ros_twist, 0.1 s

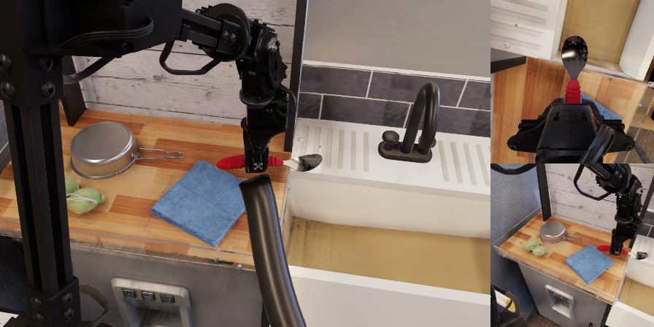R 311 -92 197, -1 -1 -100, -97 -23 1, 23. Camera -121 -158 618, 70 13 -70, 18 -98 0

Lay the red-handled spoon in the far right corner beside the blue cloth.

twist: {linear: {x: 0.049, y: 0.086, z: -0.021}, angular: {x: 0.02, y: 0.10, z: -0.43}}
gripper: {position: 0.012}
